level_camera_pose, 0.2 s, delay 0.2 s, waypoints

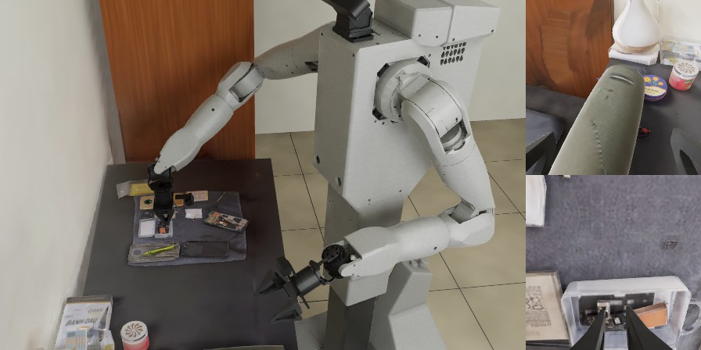R -342 1272 1572, 1 100 1, 8 1 -100, 16. L 7 1061 976, -85 38 -37, -40 1 92, 89. Base. Camera 1306, 0 56 83, 100 0 0
R415818643501600501508501400016 L502765494415538463460501592089 B500500500

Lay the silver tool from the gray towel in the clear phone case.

R414813645500600501481501402024
